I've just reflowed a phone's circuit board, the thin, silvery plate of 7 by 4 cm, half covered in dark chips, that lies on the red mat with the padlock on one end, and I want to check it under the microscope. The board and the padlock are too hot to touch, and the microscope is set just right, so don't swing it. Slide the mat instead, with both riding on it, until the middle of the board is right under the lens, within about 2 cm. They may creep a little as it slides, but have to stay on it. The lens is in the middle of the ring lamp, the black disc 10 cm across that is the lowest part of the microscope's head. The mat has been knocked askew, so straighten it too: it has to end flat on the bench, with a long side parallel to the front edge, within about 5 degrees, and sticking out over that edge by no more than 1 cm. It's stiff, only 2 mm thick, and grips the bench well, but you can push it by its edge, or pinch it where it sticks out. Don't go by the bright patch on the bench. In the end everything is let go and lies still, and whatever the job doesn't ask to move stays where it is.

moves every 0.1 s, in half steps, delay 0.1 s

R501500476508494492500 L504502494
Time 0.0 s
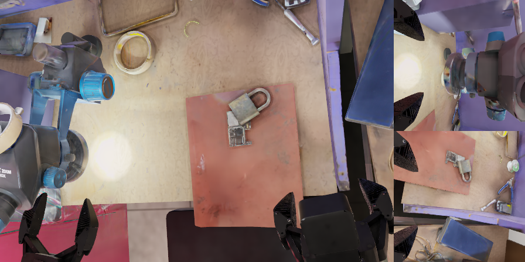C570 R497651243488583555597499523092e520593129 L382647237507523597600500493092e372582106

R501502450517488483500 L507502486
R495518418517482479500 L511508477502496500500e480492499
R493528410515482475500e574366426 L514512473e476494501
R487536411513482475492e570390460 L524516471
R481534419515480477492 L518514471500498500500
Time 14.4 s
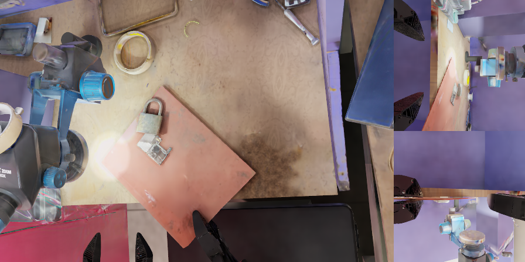C570 R436674225444498583500400498002e521607153 L393675215493514599600500507092e373601128

R486498505502468500499 L505502474e500502504
R486498505500468500499 L505502474e500504506
R486496505500466500499 L509502475
R486498503502466500499e536494564 L507502476
R492498504502480500499 L505502486
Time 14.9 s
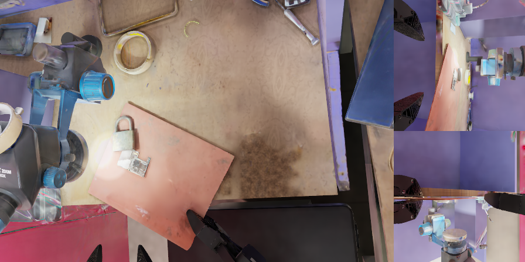C570 R433674225423498564501400498002e531606165 L394676209493514599600500507092e373601128

R492498504500478500499 L503500488
R488500497498468500499 L501500488
R492500506502468500499 L501502490e498504508
R493502510502472500499 L500502496e495504510
R494500504500482500499 L504500500
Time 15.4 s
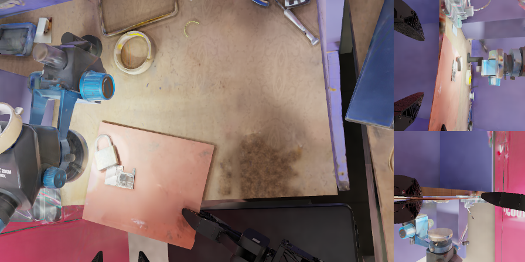C570 R430674225409497540503400499002e535604178 L395676207492514599600500508092e373601128

R496500506502484498499
R492502498500478498499
R494500504500478500499
R496500508500482500499
R494500504500486500499
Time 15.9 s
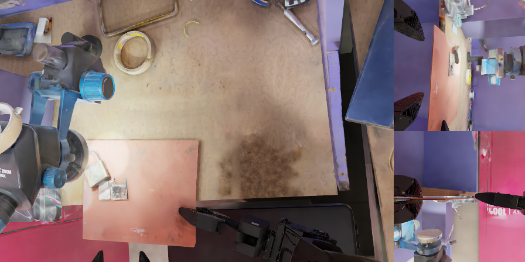C570 R428674225403498526502400499002e535604187 L395676207492515599600500508092e373601128

R494498500500488500499
R496500500500494500499 Le493504510
Le493504510
hold
hold
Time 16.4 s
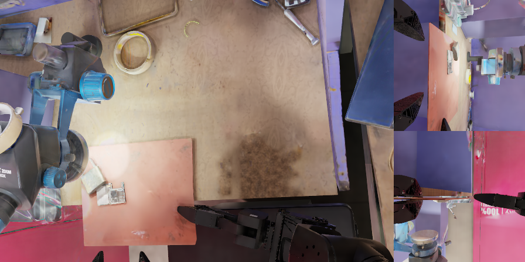C570 R428674225402498520502400498002e534603191 L395676207493514599600500507092e372601129

hold
hold
hold
hold
hold
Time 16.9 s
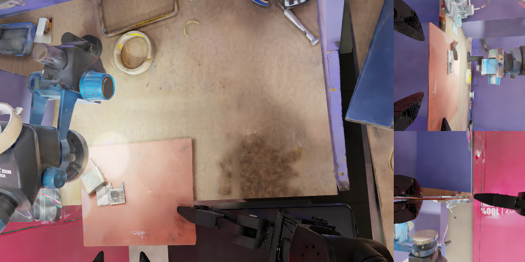C570 R428674225402498520502400498002e534603191 L395676206492515599600500508092e372601129

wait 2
R500502500 L498500502
R500506500500500498499 L498500502
R500506500 L498498504
R500504500498500496499 L500500504
R500504500498500498521 L498500504
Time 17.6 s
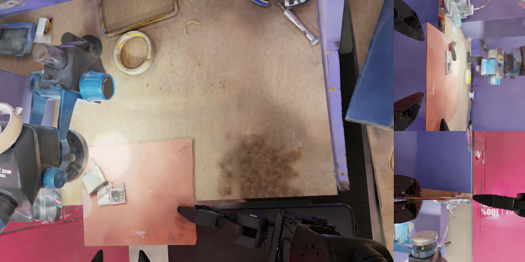C570 R428675225402498520501400499002e534603191 L394676207492514599600500508092e371601129

R502502500500500498521 L500500506
R506504496500500498531 L499500512
R509506489502500498521 L499500518
R515506479500500498527 L499500524
R516506471500500498519 L499498526
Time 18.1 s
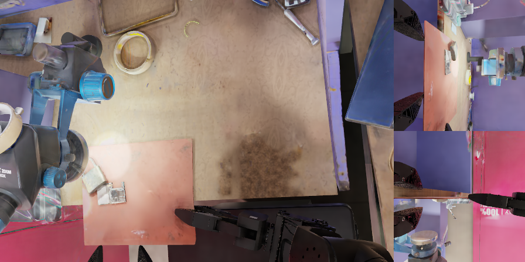C570 R428674224402498520501400499035e535603190 L394676210492515599600500508092e370601130

R518506467500500498522 L500496530
R518506465500498498514 L498496532
R514506471500498498511 L498496532
R513506479500500498506 L498498532
R507504488 L498498534
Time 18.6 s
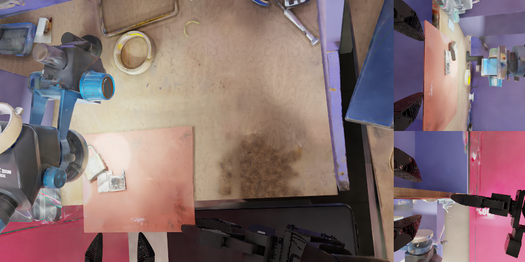C570 R431674218402499520501400499060e538602187 L394676217492515599600500508093e369602131

R506504494 L498498534
R502504498 L498496534
R504504498 L498496532
R504506498 L497496522
R504506498 L497496518
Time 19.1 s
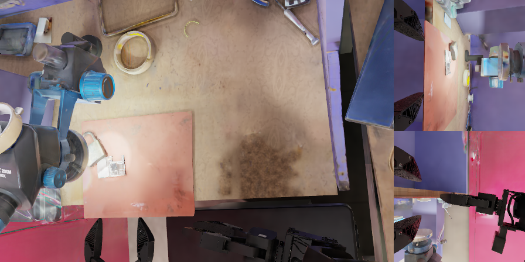C570 R432674217402498520501400499062e538602186 L393676224492515599600500508093e367603134

R502504498 L499498518
L499498520
L499500514
L497500512
L497500512
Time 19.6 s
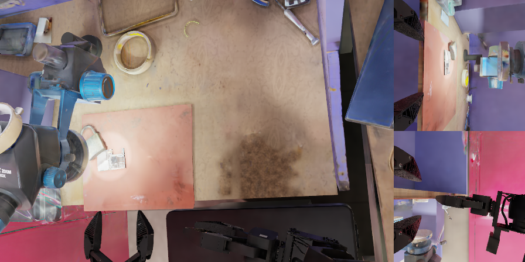C570 R432675217402499520501400499062e539602186 L393676228493515599600500508093e367603135

L497500514
L497500514
L497500512
L498502508
L498502504
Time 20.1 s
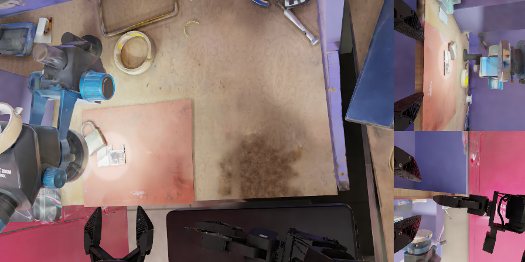C570 R432675217402499520501400499062e539602186 L393676230493514599600500507093e367603136

hold
hold
L499500490
L501498478
L502496468
L500496468
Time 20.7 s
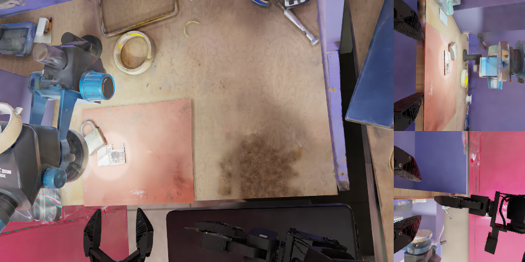C570 R432675217402499520501400499062e539602186 L393675228493514599600500508093e367603135

L500494472
L499494478
L499496488
L499490484
L501482478
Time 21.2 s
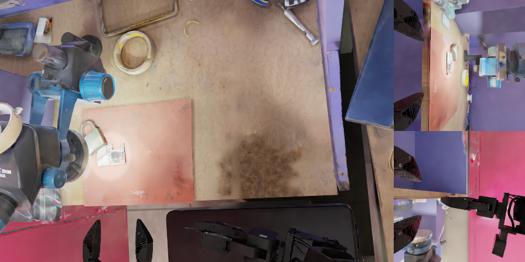C570 R432675217402499520501400499062e539602186 L393674223492515599600500508093e366602132

L501488482
L500496492
hold
hold
hold
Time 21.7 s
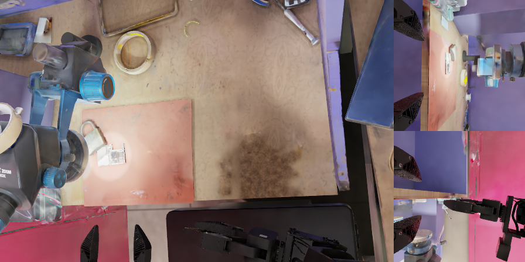C570 R432675217402499520501400499062e539602186 L394673221492515599600500508093e365600130

hold
hold
hold
hold
hold
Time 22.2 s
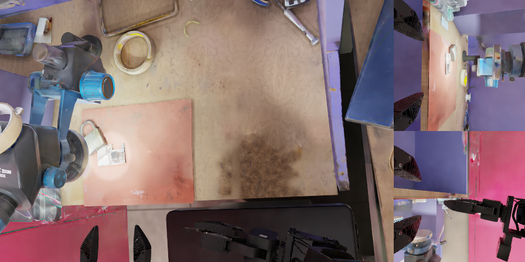C570 R432675217402499520501400499062e539602186 L394672220492515599600500508093e365600130

hold
hold
hold
hold
hold
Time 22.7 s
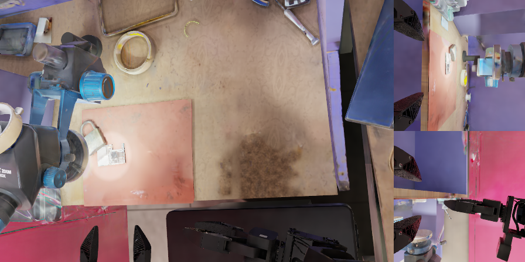C570 R432675217402499520501400499062e539602186 L393672220492515599600500508093e365600130

done
